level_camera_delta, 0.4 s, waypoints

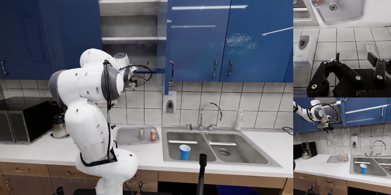R -137 229 1059, 4 73 68, -100 0 6, 77. Camera 736, 0 27 96, 100 0 0

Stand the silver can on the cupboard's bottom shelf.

R546674560492505501499
